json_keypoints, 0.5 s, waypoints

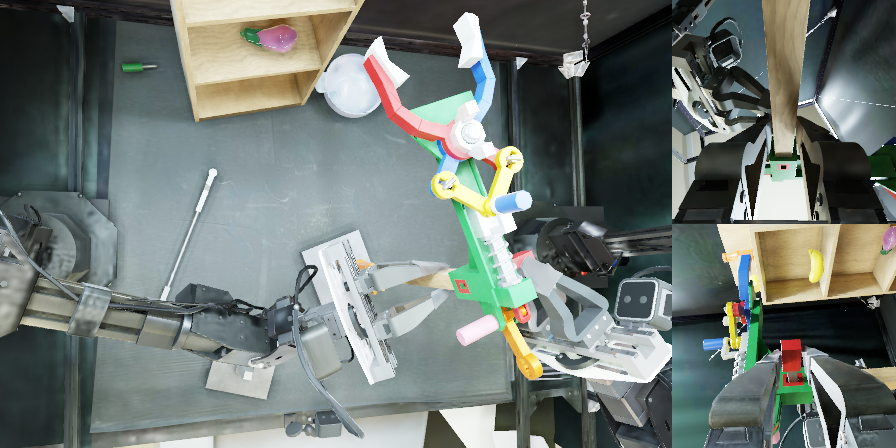R -20 -79 486, 81 59 -3, -4 1 -100, 14. L -33 -24 427, 32 -80 51, 94 35 -2, 16. Camera -4 200 850, 6 -26 -96, -1 -97 26
{"right": {"points": [-117.0, -149.1, 489.7, -19.2, -78.9, 503.5, -20.7, -78.4, 469.2]}, "left": {"points": [-70.3, 72.1, 366.2, -15.8, -17.9, 426.6, -49.2, -30.5, 427.4]}}

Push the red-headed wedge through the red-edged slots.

{"right": {"points": [-121.9, -135.0, 490.3, -24.3, -64.7, 496.9, -25.2, -64.4, 476.9]}, "left": {"points": [-70.6, 72.2, 366.2, -21.2, -19.7, 426.7, -44.2, -28.4, 427.3]}}
